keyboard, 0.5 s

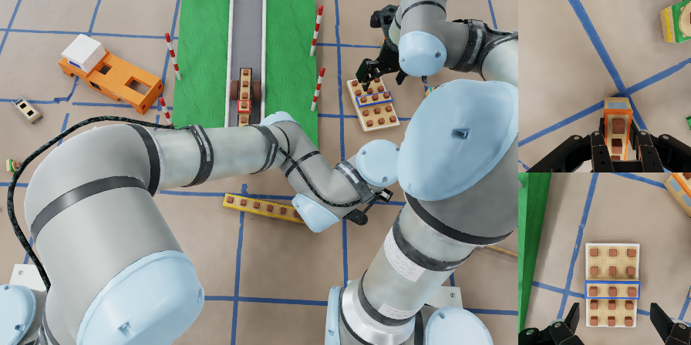R 314 809 582, 0 100 0, 98 0 21, 87. L 246 871 330, 14 97 22, -85 0 53, 32. Camera 900, 1 92 39, 100 -1 0

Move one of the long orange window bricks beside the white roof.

L> f2 x32
